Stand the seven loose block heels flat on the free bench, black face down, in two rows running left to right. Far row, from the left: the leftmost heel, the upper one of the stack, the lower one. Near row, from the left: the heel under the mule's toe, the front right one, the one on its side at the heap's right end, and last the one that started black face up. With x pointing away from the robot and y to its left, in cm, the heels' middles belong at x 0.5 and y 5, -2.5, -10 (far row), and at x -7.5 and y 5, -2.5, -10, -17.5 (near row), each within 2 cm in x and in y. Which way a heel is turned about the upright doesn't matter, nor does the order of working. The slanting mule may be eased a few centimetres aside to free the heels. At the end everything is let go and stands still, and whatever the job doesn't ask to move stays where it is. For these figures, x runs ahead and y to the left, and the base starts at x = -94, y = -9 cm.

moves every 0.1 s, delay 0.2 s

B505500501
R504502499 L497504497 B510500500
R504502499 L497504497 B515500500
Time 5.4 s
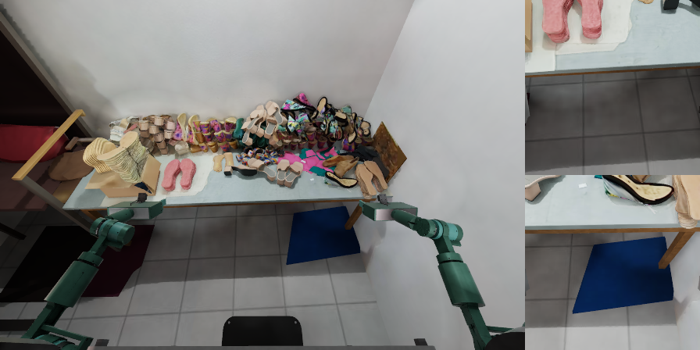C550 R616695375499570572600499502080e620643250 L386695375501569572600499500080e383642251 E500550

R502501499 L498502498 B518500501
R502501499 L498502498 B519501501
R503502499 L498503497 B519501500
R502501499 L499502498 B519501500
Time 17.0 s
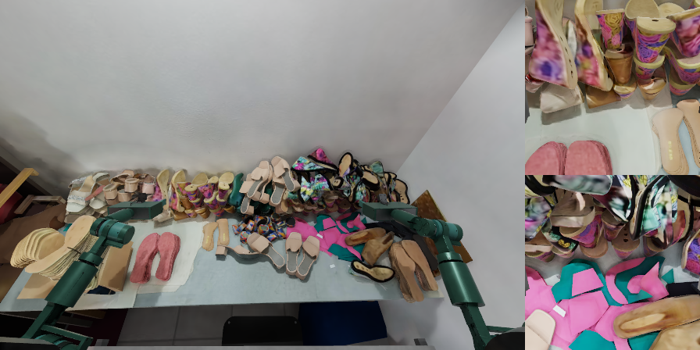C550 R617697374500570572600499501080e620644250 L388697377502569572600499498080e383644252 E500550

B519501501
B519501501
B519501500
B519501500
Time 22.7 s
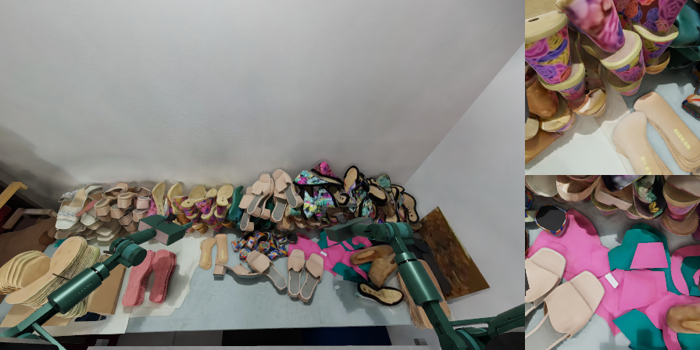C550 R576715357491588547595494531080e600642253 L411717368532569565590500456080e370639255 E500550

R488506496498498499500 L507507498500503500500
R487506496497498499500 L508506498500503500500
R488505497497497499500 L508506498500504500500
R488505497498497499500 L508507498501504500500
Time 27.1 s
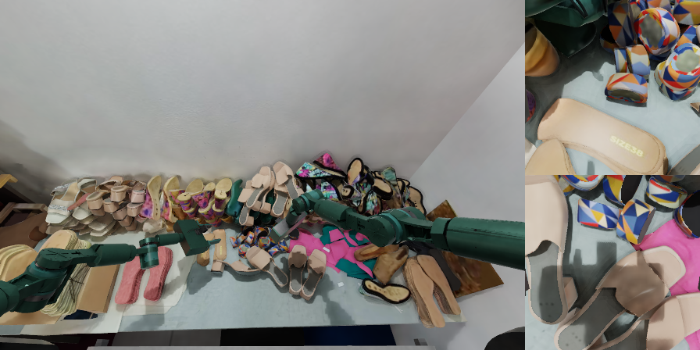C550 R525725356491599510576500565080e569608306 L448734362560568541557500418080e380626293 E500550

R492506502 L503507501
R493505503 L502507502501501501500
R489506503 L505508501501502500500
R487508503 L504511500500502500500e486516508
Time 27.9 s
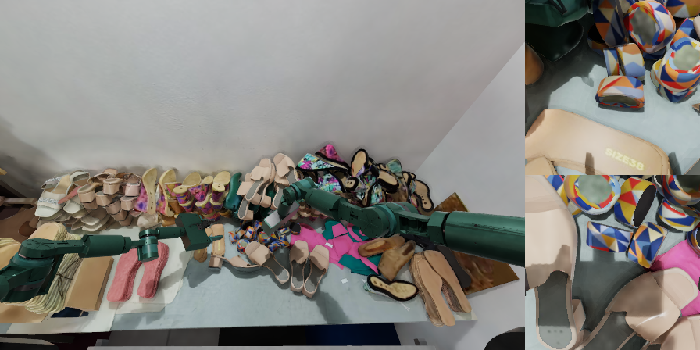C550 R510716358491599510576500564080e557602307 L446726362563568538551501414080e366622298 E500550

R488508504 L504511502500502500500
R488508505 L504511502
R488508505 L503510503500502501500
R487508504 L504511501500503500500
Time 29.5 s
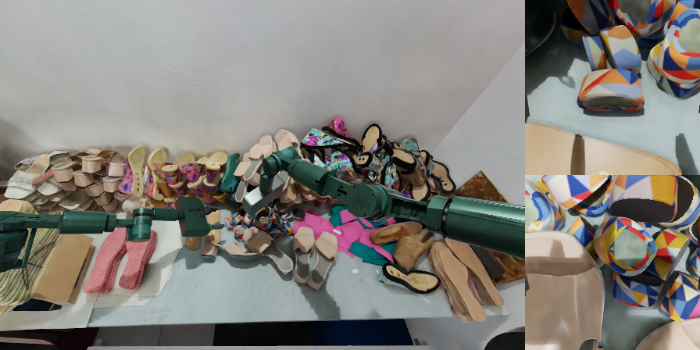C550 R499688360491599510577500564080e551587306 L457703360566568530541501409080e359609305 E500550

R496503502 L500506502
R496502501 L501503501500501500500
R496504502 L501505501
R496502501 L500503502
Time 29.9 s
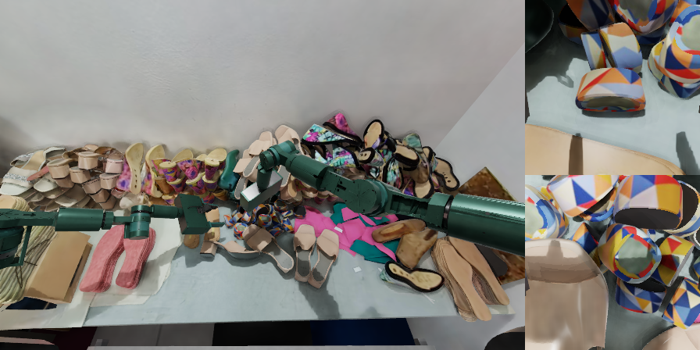C550 R499682363491599510576500565080e551582308 L459697361566568531542501409080e360606305 E500550

R497504502e494504503 L500505502
R497502502 L501503501
R496503501 L500505501
R496501501 L501503500
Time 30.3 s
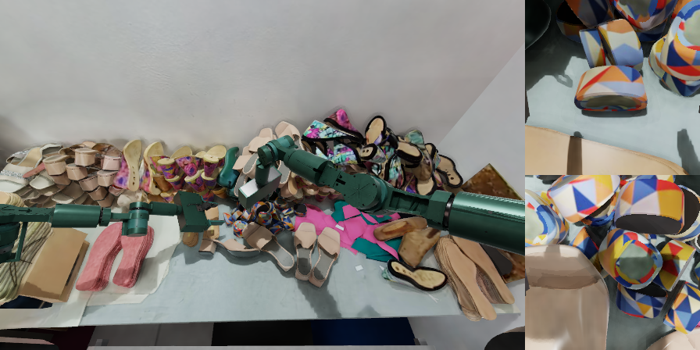C551 R498680359492599511576500564080e550581303 L459696357567568530540502408080e358606303 E500550

R497503501 L500505501500501500500
R497502501 L500504501e495505507
R497503501 L500504502e493511506
R497502502 L501503500e494509505
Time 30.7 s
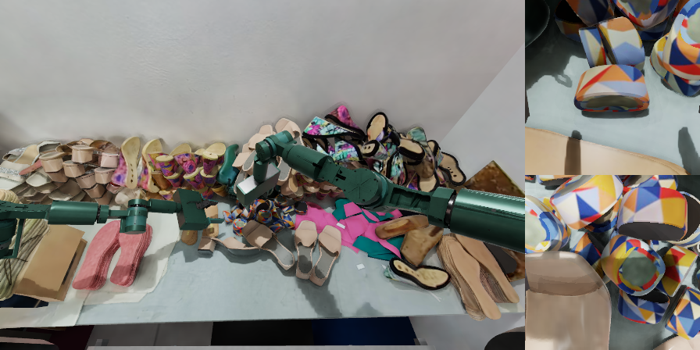C550 R493676362491599511576500565080e546578308 L456692360566568531540502409080e354603306 E500550

R498502502 L501504501e497506504
Le497503504
Le496503503
Le496502503
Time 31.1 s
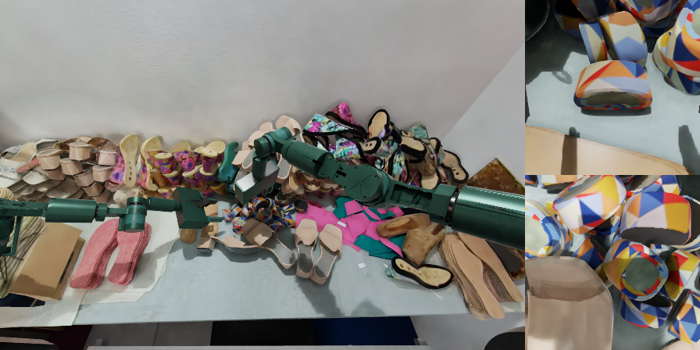C550 R490667369491599511576500565080e544570314 L454684367567568530540501408080e351596313 E500550

Le496502503
Le496502503
Le496503503
R501501500500501500500e500502500
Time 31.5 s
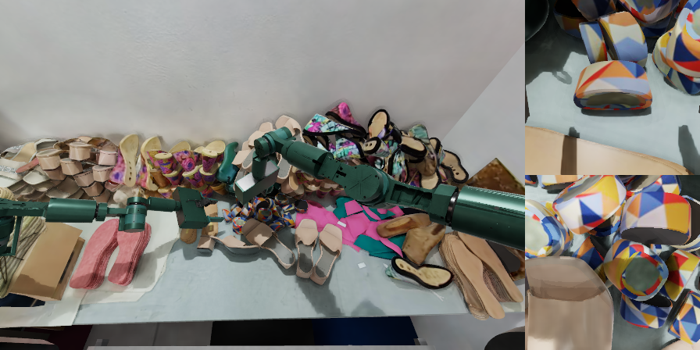C550 R490667369491599511576500565080e544570314 L454684367567568530540501408080e352596313 E500550

R502504501499505501500e501506499
R505508502498510502500e501512497
R507512502497514503500e502518494
R506513502496517505500e503522492
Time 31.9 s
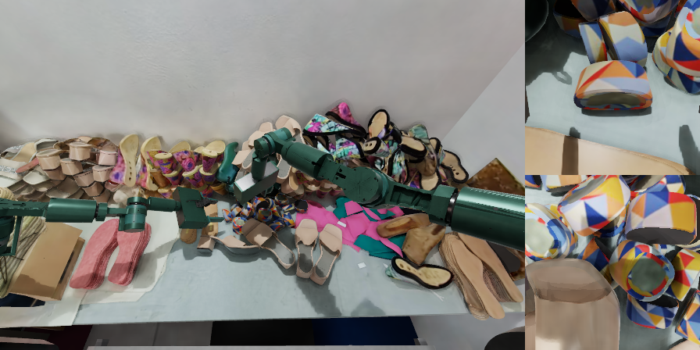C550 R489668368490599510579502561080e544572313 L454684367567568530540502408080e352596313 E500550

R505513501496520507500e504528490
R505513501496522508500e506531487
R502510498495522509500e506532486
R497506496495523511500e507535483
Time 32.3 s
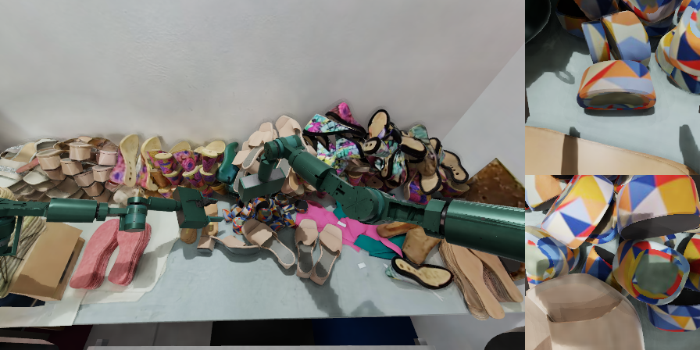C550 R492673369484598508592512536080e546582309 L454685368566568530540502408080e352596314 E500550

R494503491494522512500e508538479
R490497488494520514500e509537476
R484493482494518516500e511536473
R480488474494515517500e512534470
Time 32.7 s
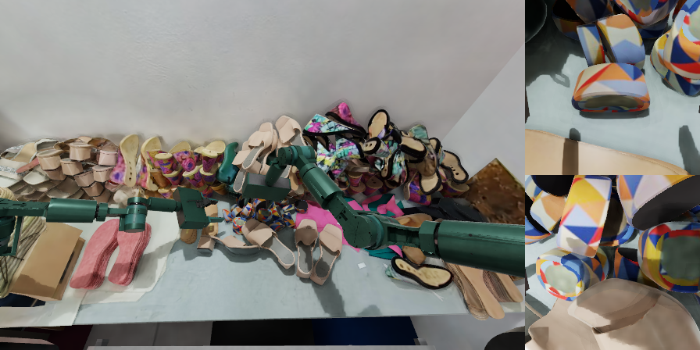C550 R491675368470595508595530501080e549597301 L454685366567568530539501408080e352596314 E500550

R478479469494512518500e513531469
R476474461493510518500e513529468
R476470455492507518500e513525468
R477466451492504518500e513522469
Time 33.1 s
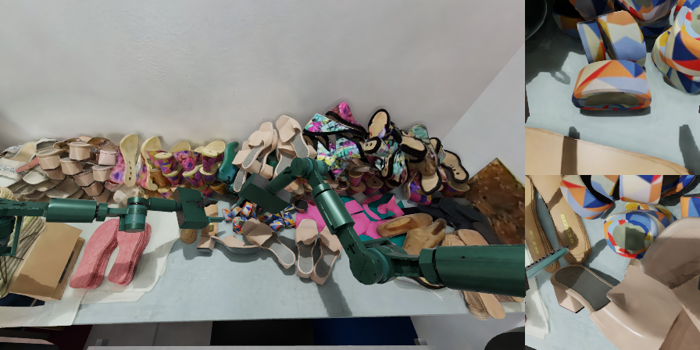C550 R482666357448585509582553477080e554610289 L454684367567568530540501408080e352596314 E500550

R479463447492501517500e513519469
R482463446492499516500e511516471
R486465449492499514500e510513474
R491468453493498512500e510510477
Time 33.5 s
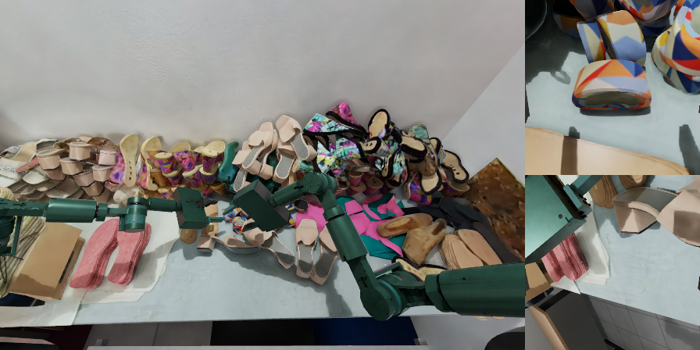C550 R474651337428569503564568465080e559620276 L454684367567568530540501408080e352596314 E500550

R493473460495497509500e508507482
R496480470496497507500e506505486
R498488481498498504500e503502492
R498495492e502501496
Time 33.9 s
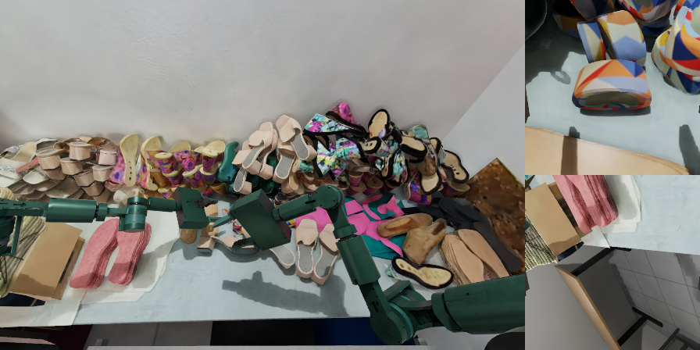C550 R470638319418557495554574460080e562624267 L454684367567568530540501408080e352596314 E500550

R498499497
R499499497
R499499497
R499499498
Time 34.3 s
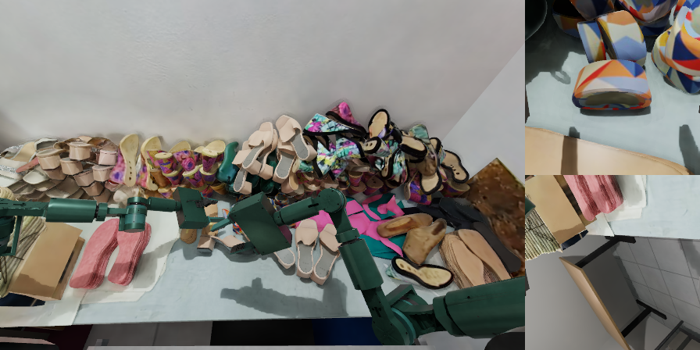C550 R470636316417555494552575460080e564625265 L454684367567568530540501408080e352596314 E500550

R499499498
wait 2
R503507500503499498500e503502500
R511523501511496493500e512506500
R523542504521492486500e523511500
R536555507530488480500e532514500
R547561509536483475500e540515500
R554559511539478473500e545514501
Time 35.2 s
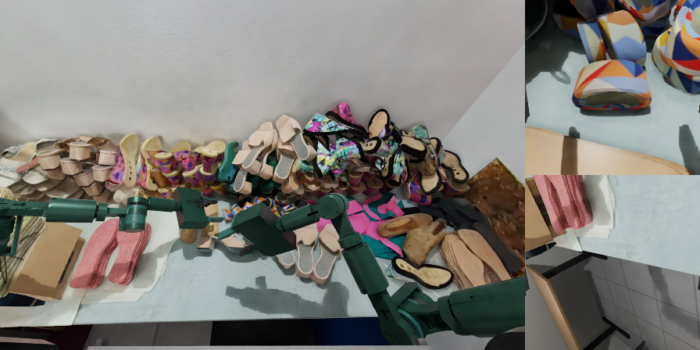C550 R477648317426567501566573482080e570628266 L454684367567568530540501408080e352596314 E500550

R558552513539475472500e549512500
R557542512537473472500e549509500
R550530509533474475500e545506500
R542520507528477479500e540503500
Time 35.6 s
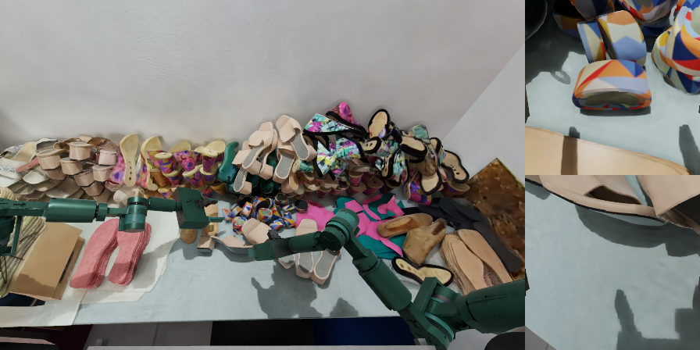C550 R499672322453584526584534542080e589633265 L454684367567568530540501408080e352596314 E500550

R530512503520481484500e530501500
R518506502512489490500e517500500
R506502501505496496500e506500500
R501501500
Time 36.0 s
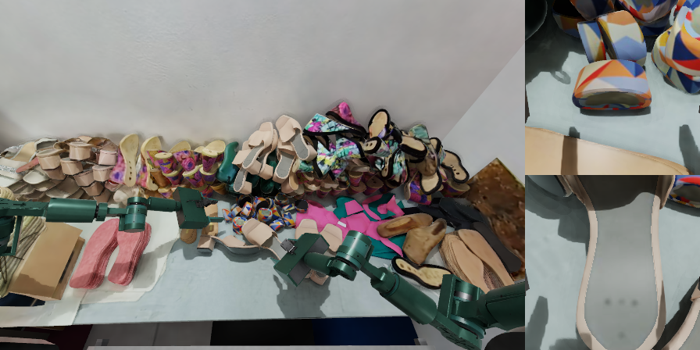C550 R515679324466582545569490571080e604634265 L454684367567568530540501408080e352596314 E500550

hold
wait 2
R499506503500500500494
R498510505500500500494
R498511506500500500491
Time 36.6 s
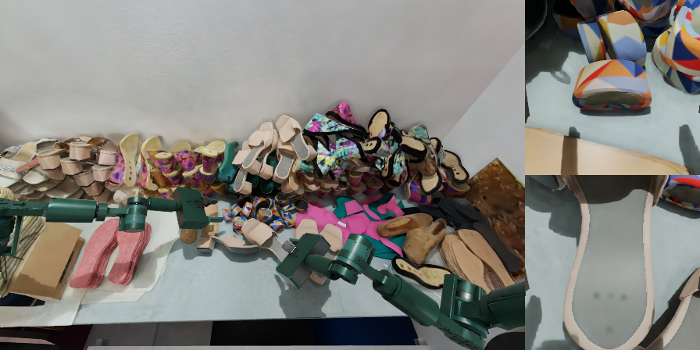C550 R516680325466582547568487572079e605634265 L454684367567568530540501408080e352596314 E500550

R498508505500500500493
R498507504
R498508504
R497507504
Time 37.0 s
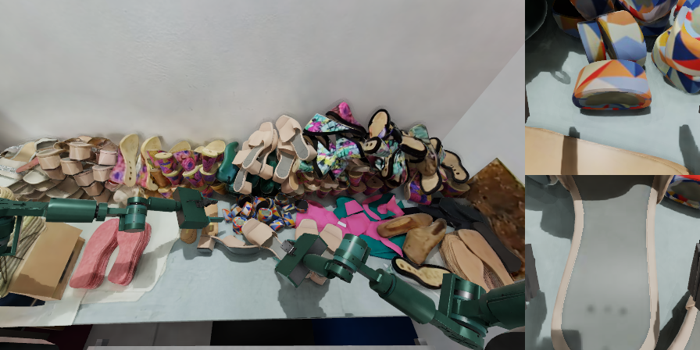C550 R515684326466582547567486573070e605634266 L454684367567568530540501408080e352596314 E500550

R497507504
R498506503
R498505503
R498505503
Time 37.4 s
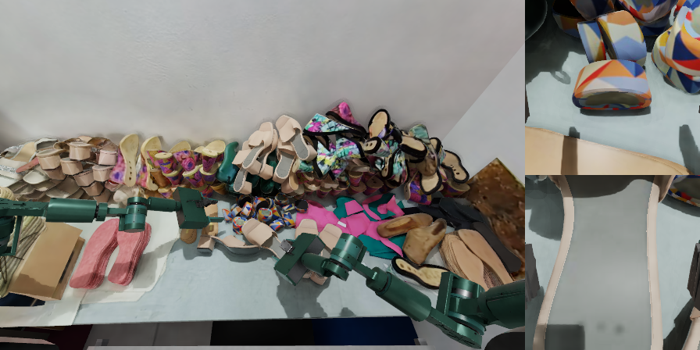C550 R515687328467582547567486573070e604634267 L454684367567568530540501408080e352596314 E500550

R498504502
R499504502
R499504502
R499503502
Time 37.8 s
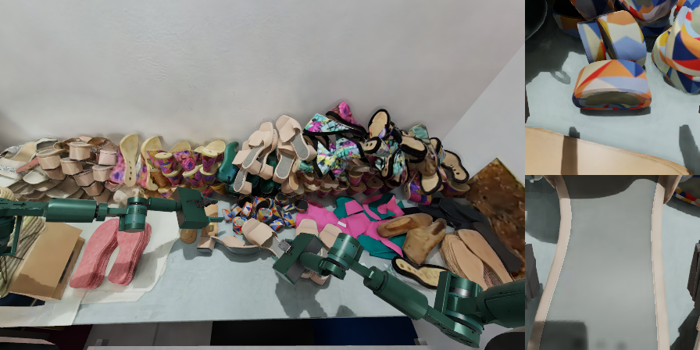C550 R514689329467582547567486573070e603634267 L454684367567568530540501408080e352596314 E500550

R499503502
R499503502
R499503501
R499503501
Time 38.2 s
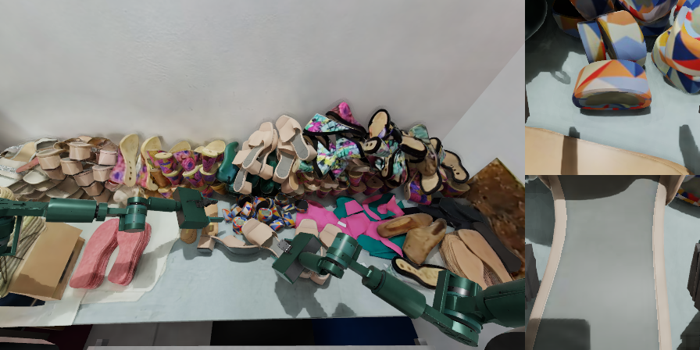C550 R513690330467582547567486573070e603634268 L454684367567568530540501408080e352596314 E500550

R499503502
R499502501500500500494
R500501501500500500494
R500500500500500500488
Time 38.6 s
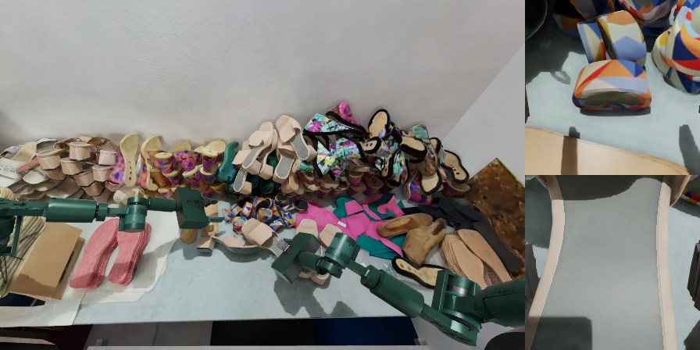C550 R513692331467582547567486573068e603634268 L454684367567568530539501408080e352596314 E500550

R500500500500500500488
R500500500500500500488
R500501500500500500488
R500501500500500500488
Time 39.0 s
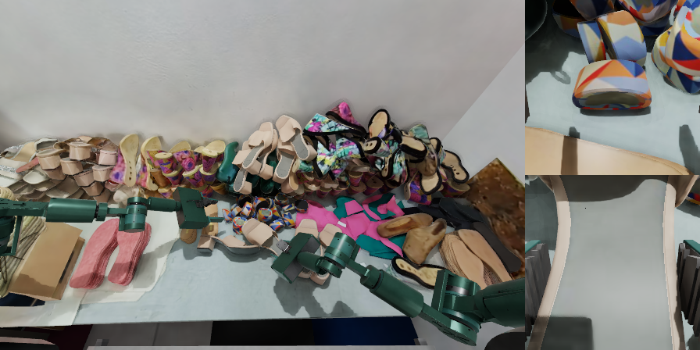C550 R513692330466582547567486573055e602634268 L454684367567568530539501408080e352596314 E500550

R500500500500500500494
R500500500500500500494
R500497500500500500494
R500495500500500500504
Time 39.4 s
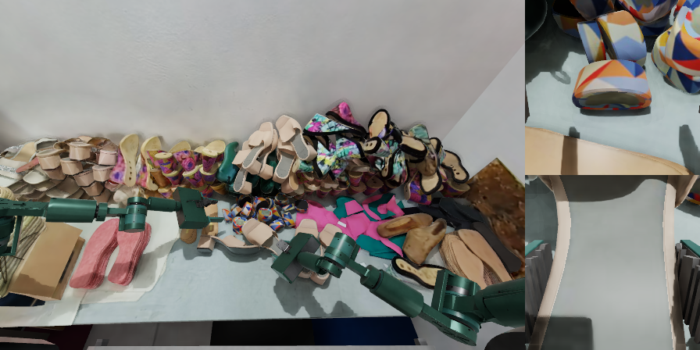C550 R513692330466582547567486573053e602634268 L454684367567568530539501408080e352596314 E500550

R500497500
hold
hold
hold
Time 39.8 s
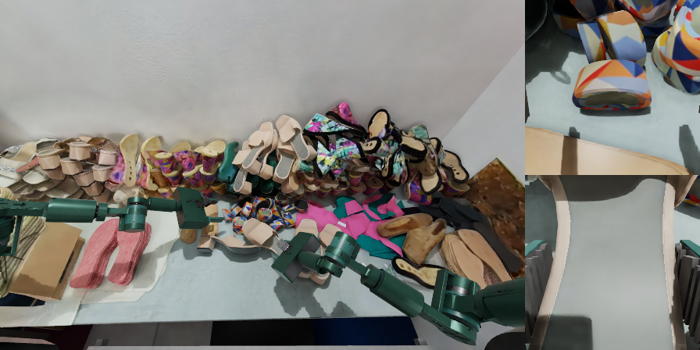C550 R513691330467582547567486573053e602634267 L454684367567568530539501408080e352596314 E500550

R502500495499504501500
R504500489499508501500
R505501486499509501500
R503501490499506501500
R503502489499506501500
R504501488499509501500
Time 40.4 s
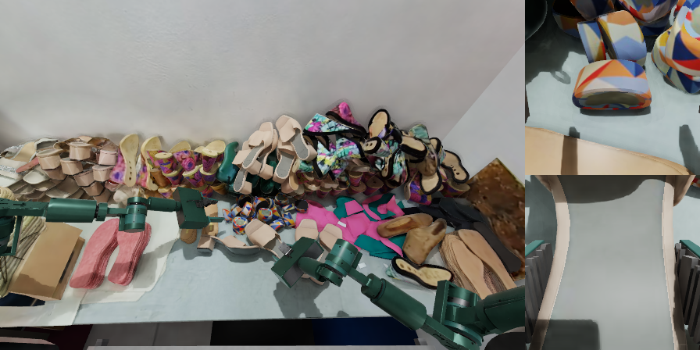C550 R514690327470582549574488566053e600635261 L454684367567568530539501408080e352596314 E500550

R505501486499510501500
R503501490499506501500
R503501490499506501500
R504501488500509501500
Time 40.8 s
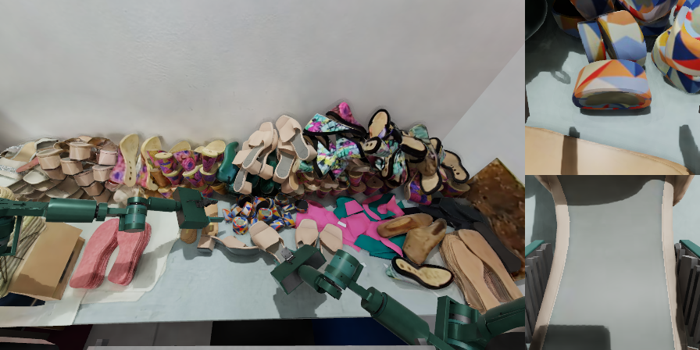C550 R516690322475582551582490557053e598635254 L454684367567568530539501408080e352596314 E500550

R505501487499509501500
R503501490499506500500
R501505495495502498500
R501508498490501497500
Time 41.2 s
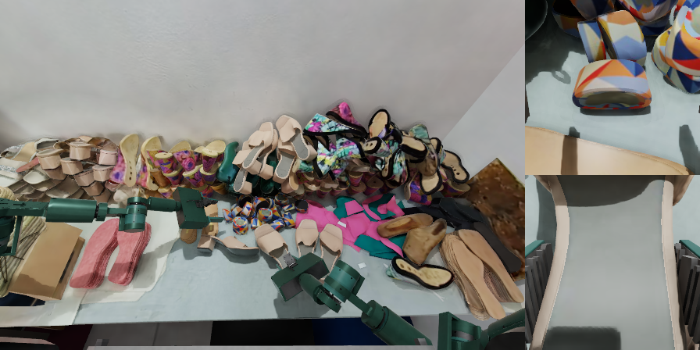C550 R518691318480583553588491547053e595635247 L454684367567568530539501408080e352596314 E500550

R500507500488501497500
R499507500488500497500
R500506499493500498500e497500517
R500505500e504501510
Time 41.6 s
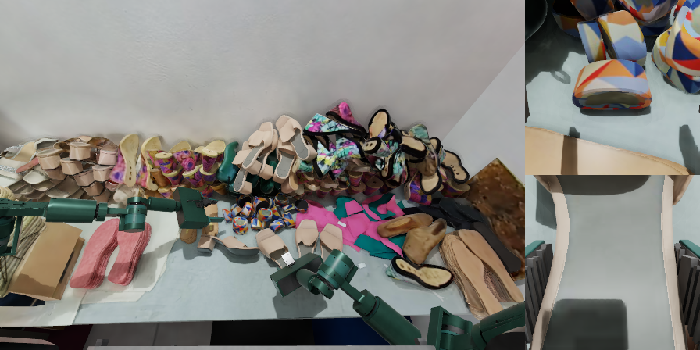C550 R518694316485590541588494547053e590634250 L454684367567568530539501408080e352596314 E500550

R500503500500500500514
R500501500500500500511
R500501500500500500505
hold
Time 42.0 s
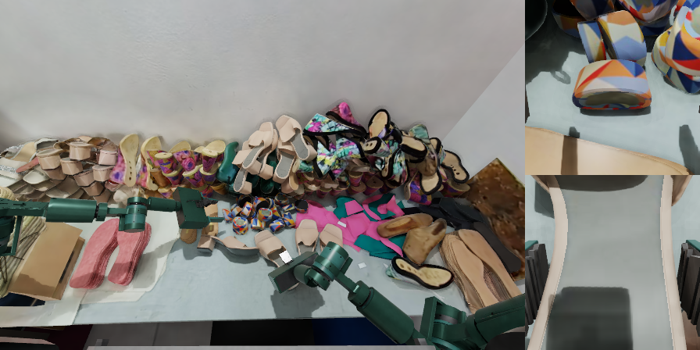C550 R517694316485592537588495547061e589634254 L454684367567568530539501408080e352596314 E500550

hold
hold
R501495498
R502490495
R502488494
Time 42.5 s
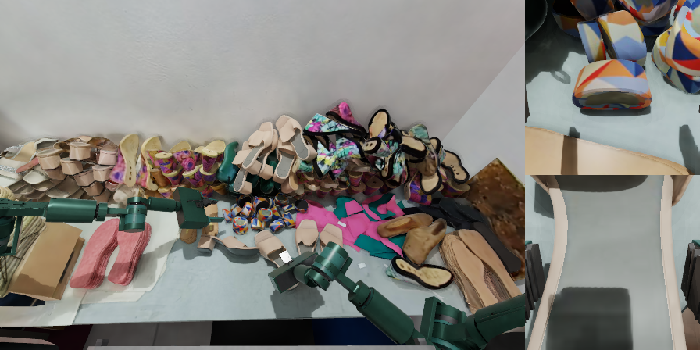C550 R517694316485592537588495547064e589634254 L454684367567568530539501408080e352596314 E500550

R502488494
R502488495
R502488495e505501504
R502488495e505501506
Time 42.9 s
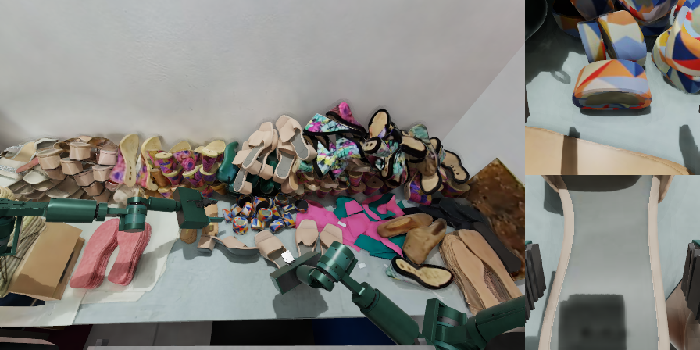C550 R518689314485592537588496546064e589634254 L454684367567568530539501408080e352596314 E500550

R502491497
R501497498
hold
hold
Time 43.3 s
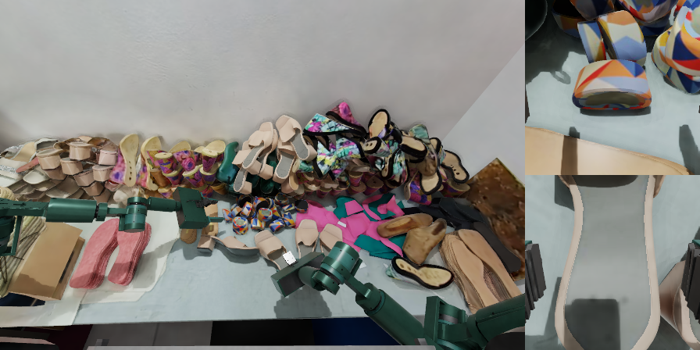C550 R519685312485592537588495547064e590634254 L454684367567568530539501408080e352596314 E500550

hold
R494497507503500500500e498500507
R478486525509499501500e492497525
R463472544517497502500e486493545
R458464551521496502500e484488553
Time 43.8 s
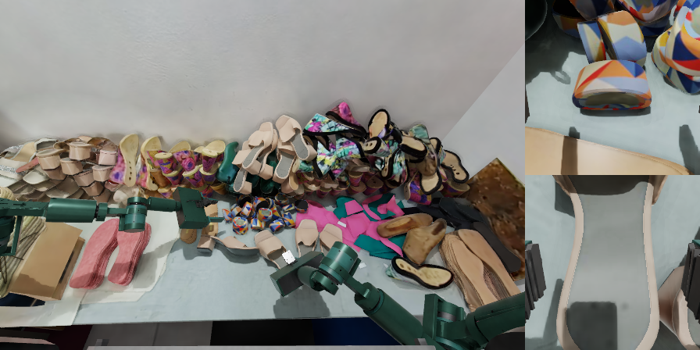C550 R517683315485590540588494547064e589633258 L454684367567568530539501408080e352596314 E500550

R463463548520496502500e484486549
R476473533514497501500e490489533
R491488514506499500500e495495514
R498498503
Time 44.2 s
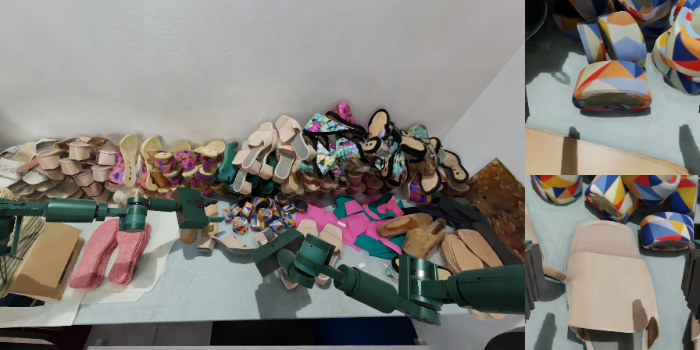C550 R502670334480576562586483548064e584629276 L454684367567568530540501408080e352596314 E500550

hold
hold
hold
R503504507500502499500e499499504
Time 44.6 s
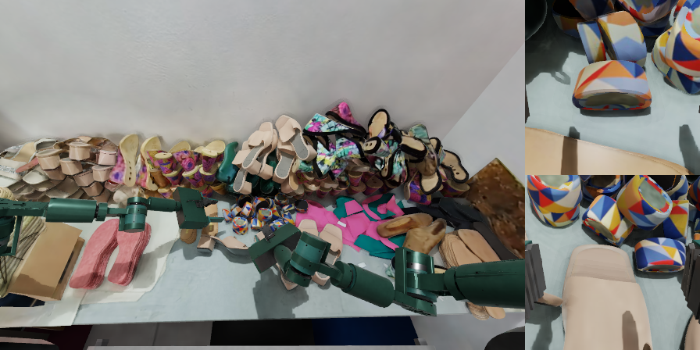C550 R501668336480574565586481548064e583628280 L454684367567568530540501408080e352596314 E500550

R513513526499506494500e493494514
R525521546498511490500e487487526
R534524556497515488500e483482532
R537519554496516489500e482479533
R533513541496514491500e485480527
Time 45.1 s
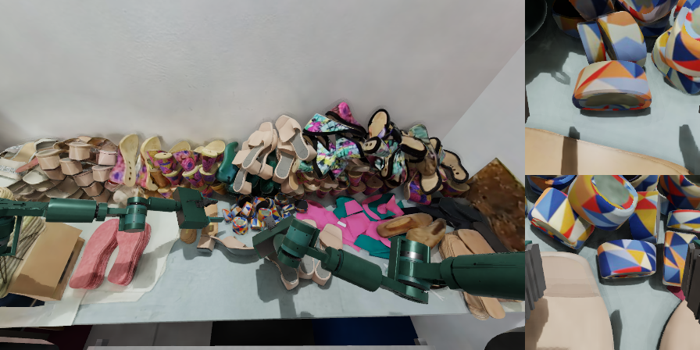C550 R508675349496576564589473538064e579624286 L454684367567568530540501408080e352596314 E500550

R521505526497509495500e490486518
R507501510499503498500e496495507
R501500502
hold
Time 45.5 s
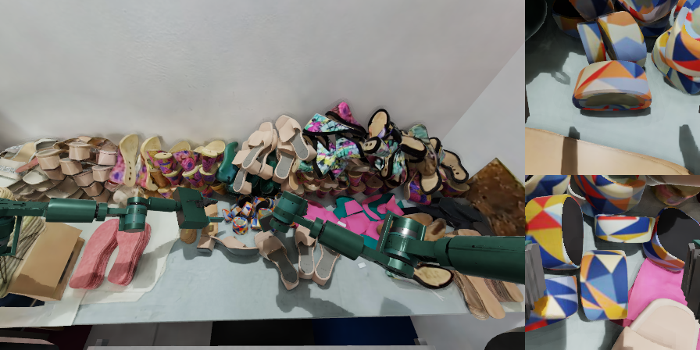C550 R520679365515579560591465524064e574617296 L454684367567568530540501408080e352596314 E500550

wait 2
L502506501500501500495
L503511503500501500495
L505512504
L505512504500501501500
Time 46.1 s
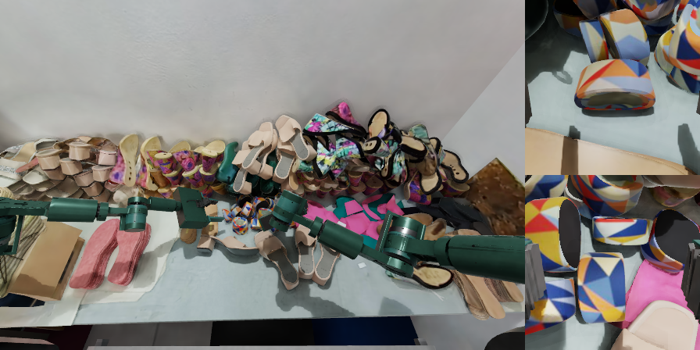C550 R520679365515579560590465524064e574617296 L454686367567568530539501408077e353596314 E500550

L504508502
L504507503
L505511503
L506513502
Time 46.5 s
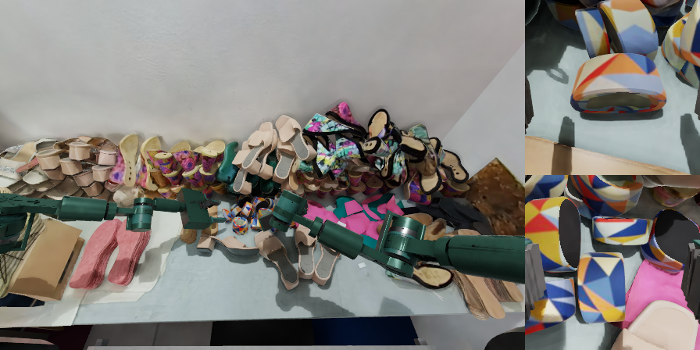C550 R520679365515579560590465524064e574617296 L456690369566569529538502408076e357596316 E500550

L506513501
L506512502
L506511502
L504507501
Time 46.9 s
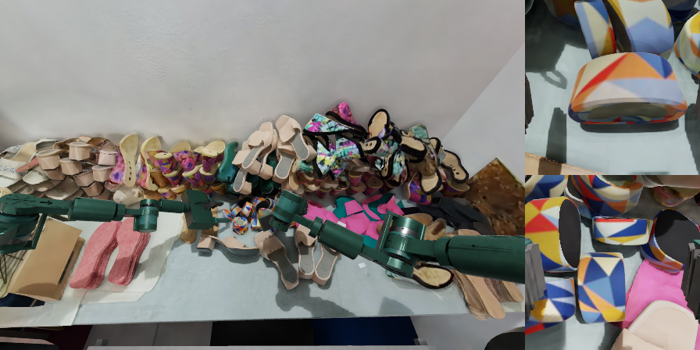C549 R520679365515579560590465524064e574617296 L458695371566569529538502408076e362598317 E500550

L502503500
L501501500500500500495
L500501500500500500495
L500501500500500500490
